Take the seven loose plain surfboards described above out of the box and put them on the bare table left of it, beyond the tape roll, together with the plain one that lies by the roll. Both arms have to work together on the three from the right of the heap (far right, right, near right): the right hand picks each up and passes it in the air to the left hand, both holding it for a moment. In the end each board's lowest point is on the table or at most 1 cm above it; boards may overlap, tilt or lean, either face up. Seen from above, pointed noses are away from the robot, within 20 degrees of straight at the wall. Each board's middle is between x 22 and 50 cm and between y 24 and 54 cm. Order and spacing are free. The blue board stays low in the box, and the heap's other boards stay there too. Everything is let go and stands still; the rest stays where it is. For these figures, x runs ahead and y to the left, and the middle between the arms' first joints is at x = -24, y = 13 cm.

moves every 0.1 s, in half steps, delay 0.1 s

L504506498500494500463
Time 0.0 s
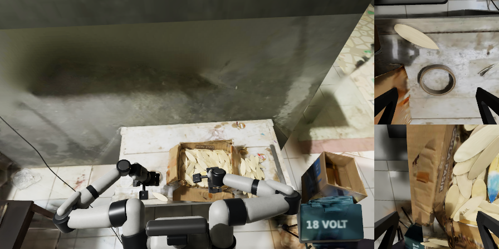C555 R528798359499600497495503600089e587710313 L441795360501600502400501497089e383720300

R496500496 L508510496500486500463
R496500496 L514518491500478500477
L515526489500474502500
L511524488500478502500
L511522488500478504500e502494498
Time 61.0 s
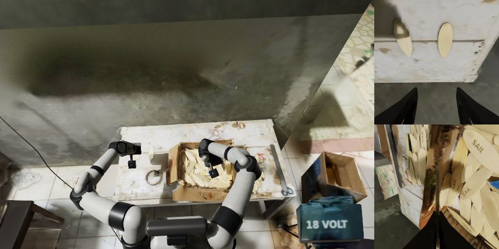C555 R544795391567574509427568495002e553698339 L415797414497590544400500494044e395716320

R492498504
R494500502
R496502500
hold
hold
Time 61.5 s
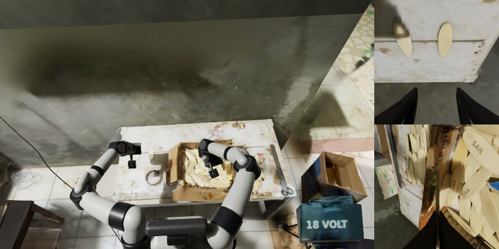C555 R543795391567574509426567494002e552697339 L415797414497590544400500494044e395716320

hold
hold
R494500502500502502498e498502502
R476502509504510510498e498504504
R451504518507522522498e496508506
R427506527510532535498e494512510
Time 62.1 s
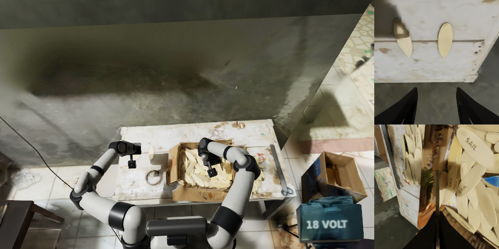C555 R540794393563577507423563500002e552698340 L415797414497590544400500494044e395716320

R412504536512542541498e493516512
R398498547514554549498e493520514
R387488557513562557498e491524516
R387476567509570560498e491526516
R392464577505578564498e489528518
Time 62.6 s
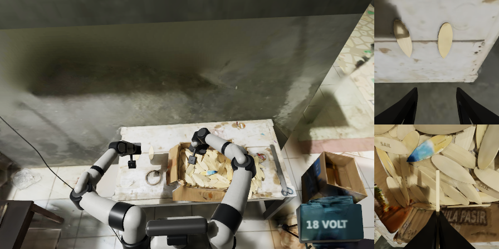C555 R514792405524597497414523546002e550702343 L415797414497590544400500494044e395716320

R404456586501586566498e491530518
R424452589495590566498e491532516
R446452588485594565498e493534516
R470456581477594565498e493536514
R489466572467592565498e495534512
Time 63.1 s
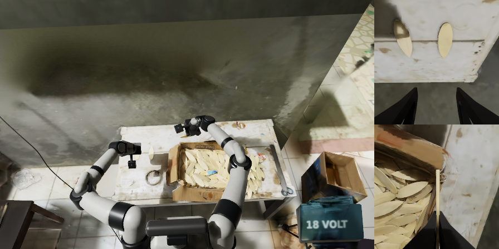C555 R493776429460592502476488596002e547709347 L415797414497590544400500494044e395716320

R505478560459586562498e493536512
R512490545451580560498e494536510
R515500529447572558498e496534508
R513508515445562556498e496534508
R512512505444552553498e498532506
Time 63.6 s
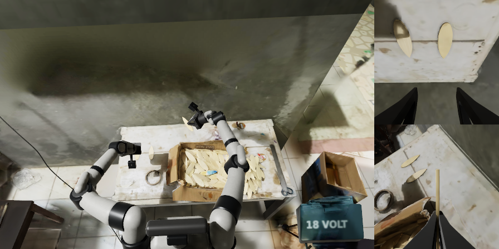C555 R495770443422561517544534583002e546716349 L415797414497590544400500494044e395716320

R510512496446544552498e498530506
R504510490452534546498e498526504
R503508488458524540498e498522502
R500500490466518535498e498520502
R496502490477512525498e500514500
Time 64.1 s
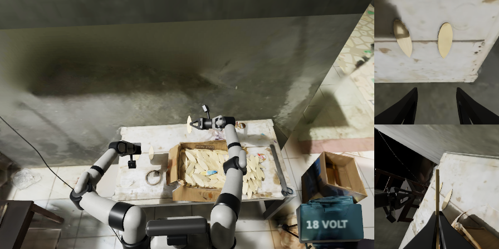C555 R498770442409533525541581542002e546722351 L415797414497590544400500494044e395716320

R496504492487506513498e500508500
R500504496494502504498e500504500
R504504500
R504506500
R498506496
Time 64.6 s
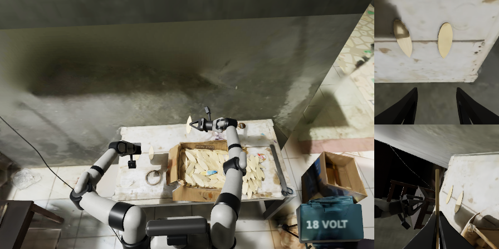C555 R497770442408527527535587533002e546724351 L415797414497590544400500494044e395716320

R498504496
hold
R504500502
R504498502
hold
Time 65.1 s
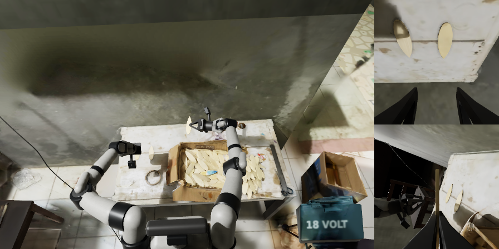C555 R497771441408528527536587533002e546724351 L415797414497590544400500494044e395716320

hold
hold
hold
L547486520506504494500e508502510
L661450561523514483500e528508535
L800402588538524466500e557512565
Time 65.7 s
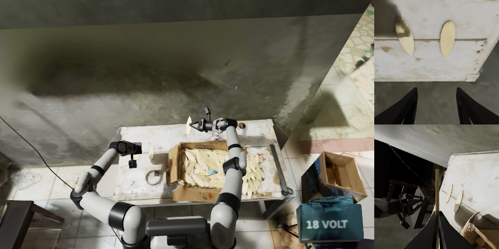C555 R497770441408527527535587533002e546724351 L420796417499588547400502494044e396716321

L738420555527520473500e546506550
L741404525525520471500e554502548
L730398510523512471500e558500547
L693424493513516477500e548502538
L625442486509512486500e533496524
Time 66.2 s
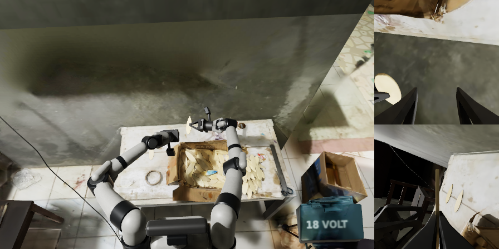C555 R497770441408527527535588533002e546724351 L483772428530570565405528514044e407718333

L522486503e508498506
L510498498
L504502496
hold
L502502498
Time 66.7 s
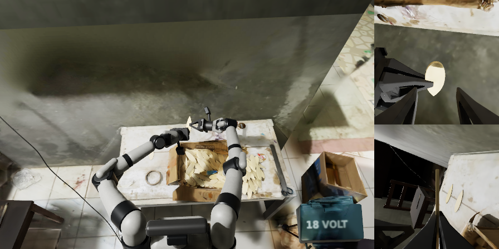C555 R497770441408527527535588533002e546724351 L491767427534567566406530517044e411717335

hold
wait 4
L506506504
L508512508500502500500
L505516514502504500500
L501518514
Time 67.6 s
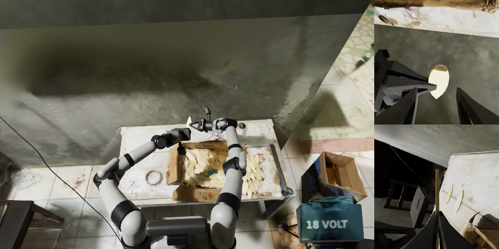C555 R497770441408527527535588533002e546724351 L493768428534568565406531517044e412718336

L504514510
L508510508500504500500
L506508508
L504506510502504502500
L502506508
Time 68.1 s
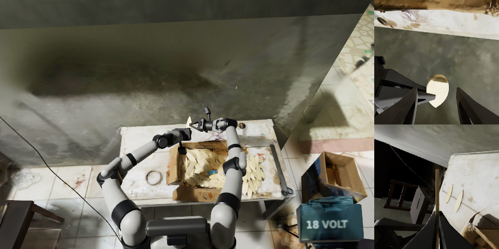C555 R497770441408527527535588533002e546724351 L494772430535568565406530518044e415720338

L502506508
L502506508500504500500
L502508508
L502506510
L504504510
